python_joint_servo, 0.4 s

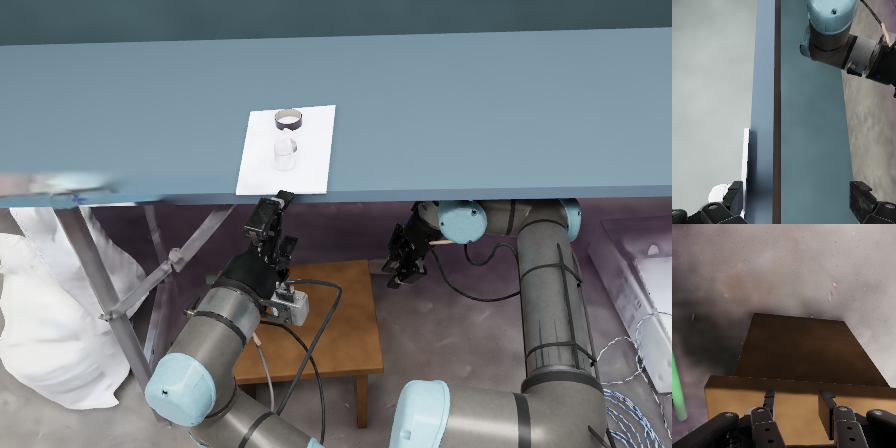R joints 64 -78 78 -79 -65 -113, 589 -257 344, 5 46 -89, -99 10 0, 40. L joints 39 -107 109 -183 -76 -90, 485 -48 673, 80 -60 0, 1 0 -100, 87. Camera -109 38 1233, 69 -18 -70, -28 -96 -3
right.servo_j([1.109, -1.369, 1.360, -1.385, -1.128, -1.966])
right.gripper.move(0.040)
left.servo_j([0.680, -1.861, 1.905, -3.186, -1.326, -1.563])
left.gripper.move(0.087)

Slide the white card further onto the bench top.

right.gripper.move(0.039)
left.servo_j([0.734, -1.785, 1.849, -3.206, -1.379, -1.563])
left.gripper.move(0.088)
